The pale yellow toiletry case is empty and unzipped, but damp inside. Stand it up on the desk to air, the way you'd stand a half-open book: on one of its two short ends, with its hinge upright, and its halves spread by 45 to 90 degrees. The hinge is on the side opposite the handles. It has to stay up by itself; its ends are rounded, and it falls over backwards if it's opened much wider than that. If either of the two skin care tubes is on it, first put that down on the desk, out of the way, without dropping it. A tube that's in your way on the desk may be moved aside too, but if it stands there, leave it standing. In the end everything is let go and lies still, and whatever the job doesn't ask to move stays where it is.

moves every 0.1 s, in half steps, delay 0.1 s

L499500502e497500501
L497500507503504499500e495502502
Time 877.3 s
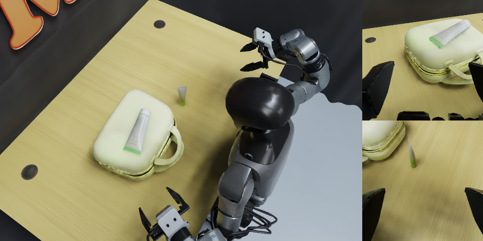C563 R550676402420559510513502599082e611673379 L483678285444527579581496559082e528698255

L490502515503508499500e487502505
L485504526504514497500e479502508
L481504535504518497500e472502509
L479506543504522495500e465500512
L475506552504524495500e462500515
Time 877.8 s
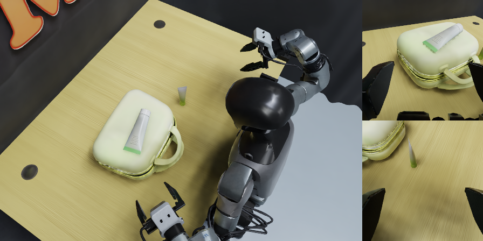C563 R550676402420559510513502599082e611673379 L480678291454524585587492549082e523699257

L473508560502526496500e457498517
L476508568500530496500e453496520
L480508575498532495500e452492522
L480510579495532496500e451488523
L483512583493532497500e450486525
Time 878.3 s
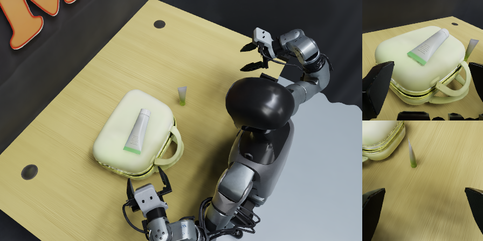C563 R550676402420559510513502599082e611673379 L474679305473523594595488530082e513698262

L486514584490532498500e451482528
L489516583486530498500e451478528
L491518580483526499500e454474527
L493520576479524501500e457472526
L493522570479520503500e461470526
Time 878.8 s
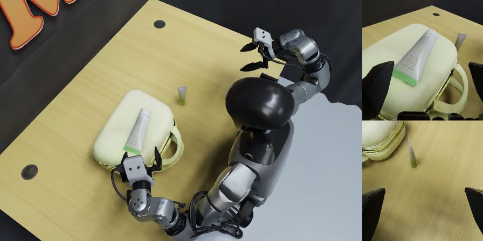C563 R550676402420559510513502599082e611673379 L471682323495532594599488510082e503693268

L494524564476518504500e464470525
L493524557476516504500e467468522
L492524549477512507500e473468520
L490524540479508508500e476470517
L491522533479506508500e481474517
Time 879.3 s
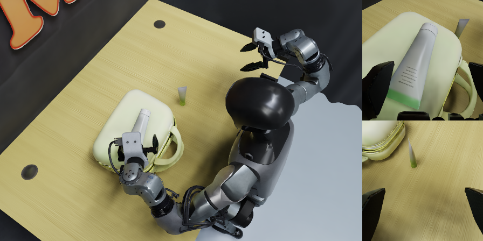C563 R550676402420559510513502599082e611673379 L469688335503549587600492501082e496687273

L490516526480506508500e482474514
L489514519484504510500e486476511
L488510512487502509500e490480506
L489502510492500507500e492486507
L492494507497500507500e493488506
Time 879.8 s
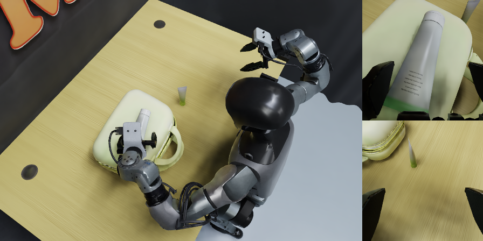C563 R550676402420559510513502599082e611673379 L468692339504560580600495498082e493683275

L494492504499500506500e496494503
L496488503502500505500
L496484503504500506500
L496482503504500506500
L496482503504500506500
L496486503504500506500
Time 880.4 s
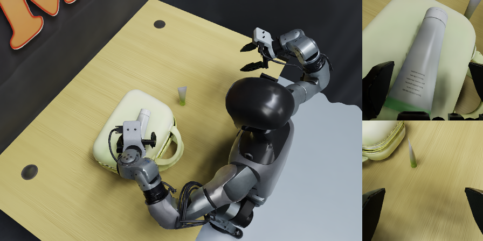C563 R550676402420559510513502599082e611673379 L467692339503561579600496499082e493682275

L497492501
L497494501
hold
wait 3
L500506509500500500494
L500514520500500500494
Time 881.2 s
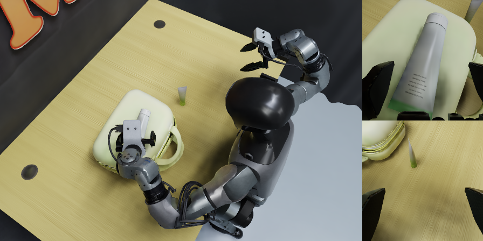C563 R550676402420559510513502599082e611673379 L467691340502560580600498499080e492683276

L501522527
L501524527
L501524527
L501524527
L501518521
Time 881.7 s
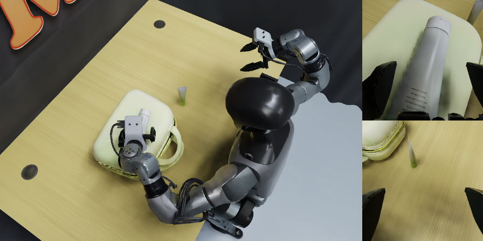C563 R550676402420559510513502599082e611673379 L467695346502560580600498499077e492685280

L500518520
L500520524
L501516521
L500516518498500499484
L502516519498500499484
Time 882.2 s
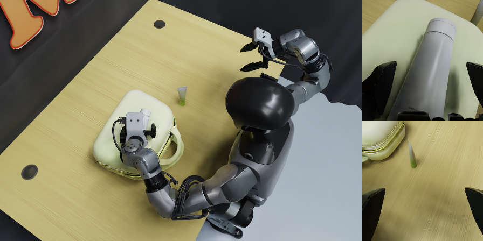C563 R550676402420559510513502599082e611673379 L467698350502560580600498499069e492687283

L502516519499500497492
L502512514
L500508509500500500460
L502504505500500500460
L504506502498502499460
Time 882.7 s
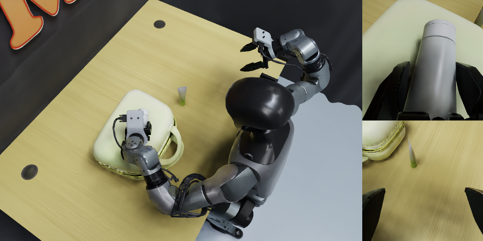C563 R550676402420559510513502599082e611673379 L466700352501560580600498500046e491688285

L505506503499502497460
L505504503499502497460
L504502502498500499460
L504496502
L504488502
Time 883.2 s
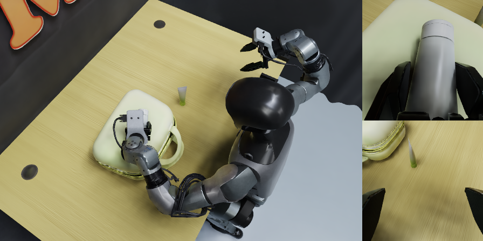C563 R550676402420559510513502599082e611673379 L467700352501560580600498500045e491687285

L508472493
L508458484
L518442453
L526430431
L534426414
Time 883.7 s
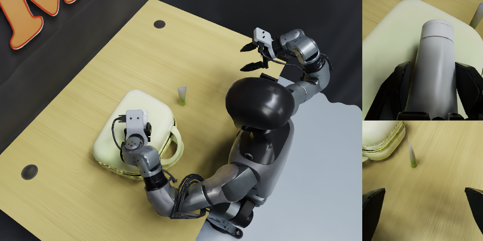C563 R550676402420559510513502599082e611673379 L468692345500562579600499502045e491683281

L537426413504504497490
L528450447505504498490
L516474481
L509492500
L503496499
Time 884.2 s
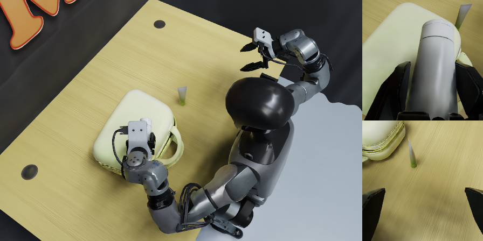C563 R550676402420559510513502599082e611673379 L472683334501560580600498500045e493678272

hold
hold
hold
hold
hold
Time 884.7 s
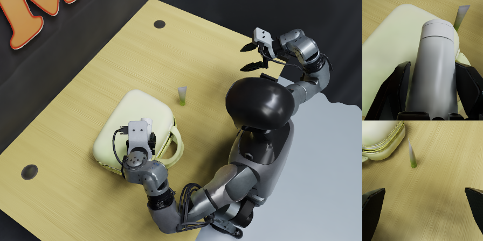C563 R550676402420559510513502599082e611673379 L473682334502560580600498500045e493679272

hold
L489502499502496501490e500502500
L458504495509484500490e503514499
L414510486520466500490e507530499
L367524463526444501490e514546498
L337550427525426503490e522556495
L326584382519412502490e532562493
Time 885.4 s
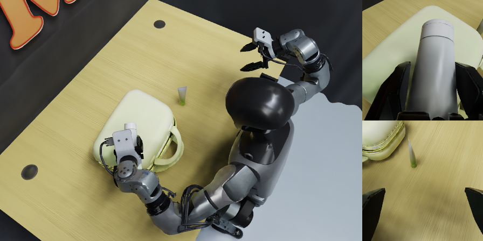C563 R550676402420559510513502599082e611673379 L454689329480550584596493527045e496686271

L342620339507406499490e541562488
L376648304495404496490e546556487
L423660289486410493490e550548484
L467650298480424491490e547540485
L498620333477442492490e538528489
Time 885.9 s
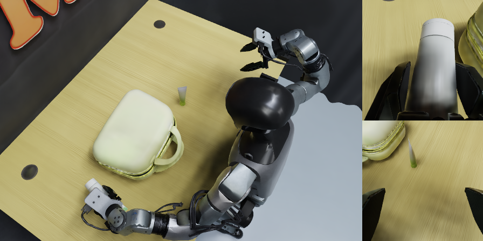C563 R550676402420559510513502599082e611673379 L432724288435556551555489583045e505698269

L508574391483464494490e523516493
L505530447489484499490e511506496
L499504484495496502490
hold
hold
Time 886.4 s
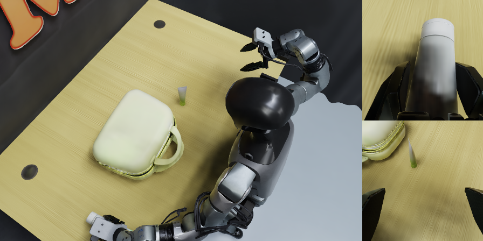C563 R550676402420559510513502599082e611673379 L433734275430562536540492591045e510701267

hold
L499496502
L498496504
L498498504
hold
hold
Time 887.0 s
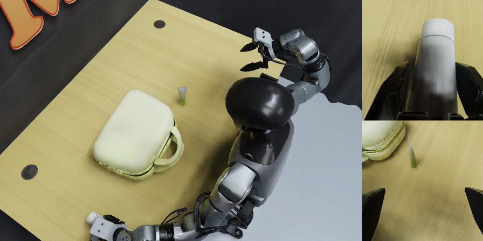C563 R550676402420559510513502599082e611673379 L433734275430562536541493591045e510701267

hold
hold
L500510500
L500522500
L501528498
L502528501
